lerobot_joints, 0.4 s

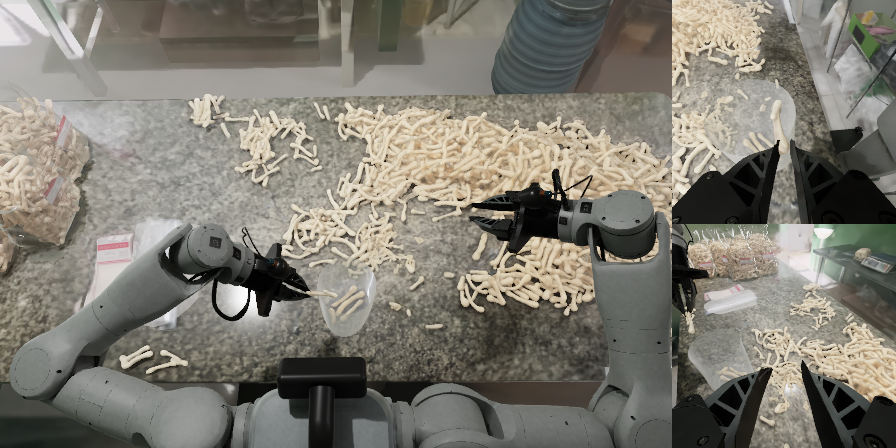R joints -124 -2 147 -95 55 34 78, 398 -294 371, 38 75 -54, 89 -45 0, 32. L joints 19 -19 -29 -127 -53 43 -61, 276 43 251, -8 -69 -72, -99 11 1, 13. Camera -23 -37 1195, 44 2 -90, 0 -100 -2
{"right_j1.pos": -124.3, "right_j2.pos": -1.8, "right_j3.pos": 147.4, "right_j4.pos": -95.0, "right_j5.pos": 55.2, "right_j6.pos": 34.0, "right_j7.pos": 77.6, "right_grip.pos": 39, "left_j1.pos": 18.7, "left_j2.pos": -19.3, "left_j3.pos": -28.9, "left_j4.pos": -127.0, "left_j5.pos": -52.7, "left_j6.pos": 43.0, "left_j7.pos": -60.9, "left_grip.pos": 15}

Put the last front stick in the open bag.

{"right_j1.pos": -124.3, "right_j2.pos": -1.8, "right_j3.pos": 147.4, "right_j4.pos": -95.0, "right_j5.pos": 55.2, "right_j6.pos": 34.0, "right_j7.pos": 77.6, "right_grip.pos": 40, "left_j1.pos": 14.8, "left_j2.pos": -28.1, "left_j3.pos": -29.5, "left_j4.pos": -123.2, "left_j5.pos": -48.4, "left_j6.pos": 50.0, "left_j7.pos": -64.2, "left_grip.pos": 13}
